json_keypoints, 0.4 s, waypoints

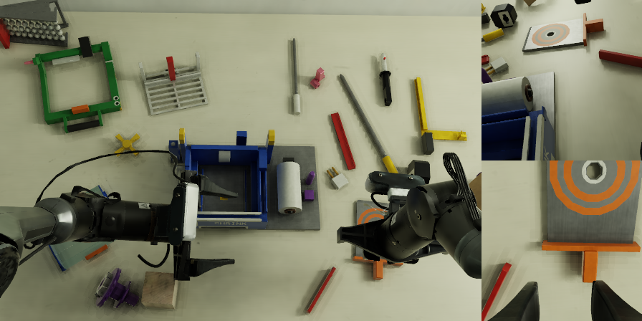R 199 -245 85, 0 4 -100, -9 -100 -4, 33. L 230 -3 98, 7 -91 -41, -97 3 -24, 98. Camera 3 2 849, 42 -3 -91, 0 -100 4
{"right": {"points": [198.8, -249.7, 204.6, 201.3, -218.7, 85.7, 196.6, -271.6, 83.7]}, "left": {"points": [221.2, 106.2, 147.6, 172.3, -1.0, 84.2, 287.2, -4.6, 112.1]}}

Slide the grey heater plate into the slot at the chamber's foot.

{"right": {"points": [182.6, -263.7, 202.4, 185.8, -238.3, 82.2, 180.4, -290.5, 82.5]}, "left": {"points": [221.0, 106.1, 147.9, 171.4, -1.0, 84.3, 287.7, -4.8, 112.5]}}
